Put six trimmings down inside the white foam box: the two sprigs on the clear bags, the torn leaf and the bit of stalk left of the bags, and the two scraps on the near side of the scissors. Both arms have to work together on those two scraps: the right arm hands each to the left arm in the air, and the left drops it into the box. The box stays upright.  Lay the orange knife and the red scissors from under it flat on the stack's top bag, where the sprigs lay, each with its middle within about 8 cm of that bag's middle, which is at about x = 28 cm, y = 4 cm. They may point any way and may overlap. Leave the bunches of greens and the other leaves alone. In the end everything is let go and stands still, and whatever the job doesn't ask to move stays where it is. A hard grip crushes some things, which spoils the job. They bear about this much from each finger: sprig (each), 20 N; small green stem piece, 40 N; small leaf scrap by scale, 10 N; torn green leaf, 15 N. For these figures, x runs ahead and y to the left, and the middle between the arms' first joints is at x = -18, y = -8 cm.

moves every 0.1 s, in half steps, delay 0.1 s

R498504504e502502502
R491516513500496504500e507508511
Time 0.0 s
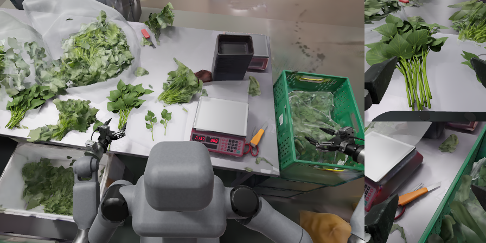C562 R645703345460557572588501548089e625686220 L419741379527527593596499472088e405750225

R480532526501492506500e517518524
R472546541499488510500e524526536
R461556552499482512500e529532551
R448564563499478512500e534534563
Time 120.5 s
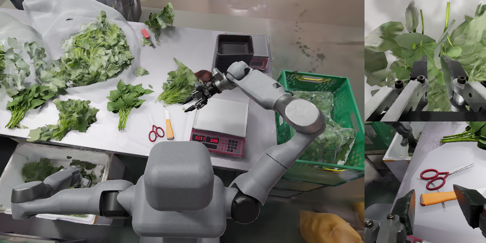C562 R504717384422557476481515597050e603644326 L338854314484599505472500404018e360699270

hold
L500478500
L500458500
L500428498
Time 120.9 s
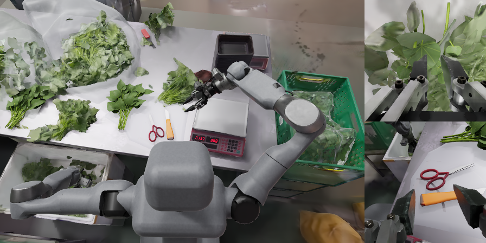C562 R504717384422557476481515597050e603644326 L338851314484599505472500404018e360696270

L506412497
L508400497
L511396493
L511394493
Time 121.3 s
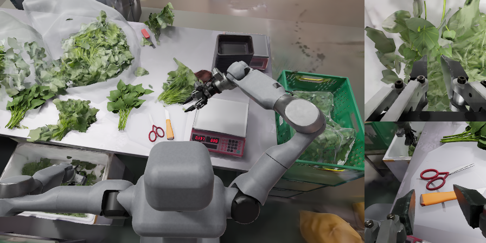C562 R504717384422557476481515597050e603644326 L338832315483598505472500404018e361678271

L512394495
L512400497
L508404495e540402514
L508426495e536422515
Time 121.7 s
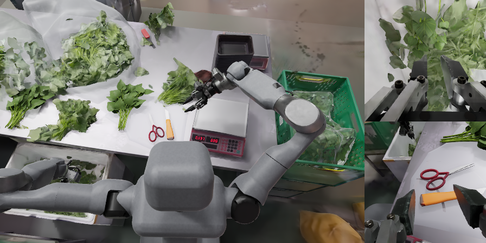C562 R504717384422557476481515597050e603644326 L339810315483598505472500404018e366657272

L506444495
L508474495
L502492498
L504502496
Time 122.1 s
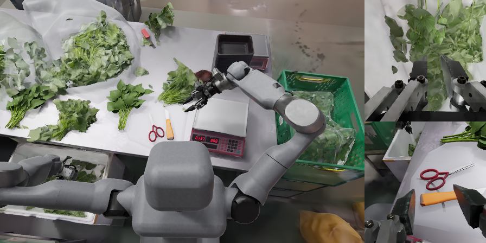C562 R504717384422557476481515597050e603644326 L339800315483598505471500404018e371646273

L502502496
L502502496
L502502496
hold
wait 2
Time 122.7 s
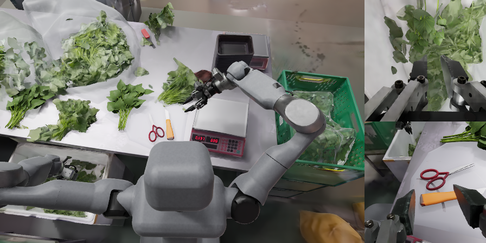C562 R504717384422557476481515597050e603644326 L339801314484599505472500404018e371646273

hold
hold
hold
hold
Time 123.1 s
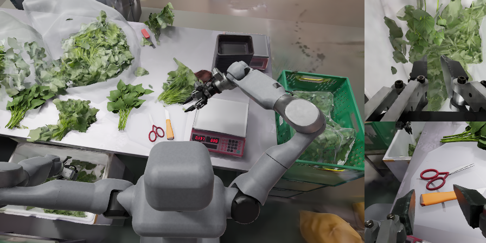C562 R504717384422557476481515597050e603644326 L339801314484599505472500404018e371646273

hold
hold
hold
hold
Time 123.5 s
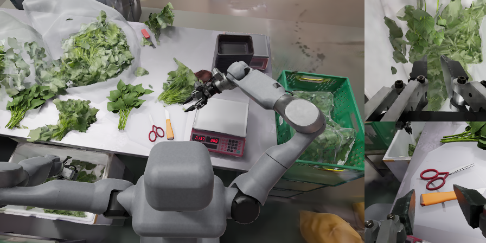C562 R504717384422557476481515597050e603644326 L339801314484599505472500404018e371646273

hold
hold
hold
hold
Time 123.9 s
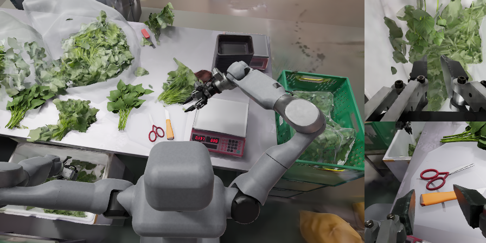C562 R504717384422557476481515597050e603644326 L339801314484599505472500404018e371646274

done
